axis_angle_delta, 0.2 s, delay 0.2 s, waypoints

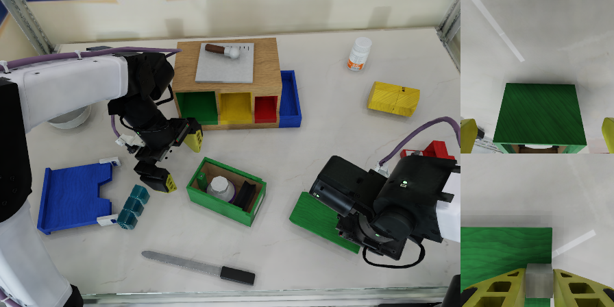R 148 -194 51, 22 -14 -97, -50 -87 2, 18. L 289 132 63, -19 -35 -92, 91 -42 -3, 92. Camera -41 14 619, 54 4 -84, -1 -100 -5

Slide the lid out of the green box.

right position: 0.4 -0.2 -0.8; rotation: 0.55 -0.67 -0.50 1.0; gripper: 0.0
left position: -1.0 -1.8 2.8; rotation: -0.97 0.24 -0.07 6.8; gripper: 9.3
